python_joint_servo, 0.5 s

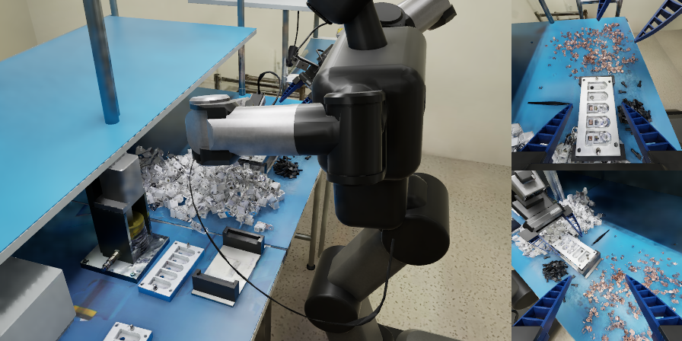R joints 77 -77 -45 -114 24 -37 -5, 259 -414 139, 62 44 -65, 58 -82 -1, 101. L joints -88 20 -87 -81 -85 -26 -70, 315 -255 82, -4 -75 -66, -100 5 0, 95. Camera -49 917 755, 26 -81 -54, -95 -30 0
right.servo_j([1.347, -1.350, -0.790, -1.997, 0.417, -0.641, -0.083])
right.gripper.move(0.101)
left.servo_j([-1.534, 0.341, -1.520, -1.414, -1.477, -0.453, -1.220])
left.gripper.move(0.095)

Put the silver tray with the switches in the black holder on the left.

right.gripper.move(0.102)
left.servo_j([-1.501, 0.316, -1.529, -1.376, -1.476, -0.439, -1.183])
left.gripper.move(0.094)
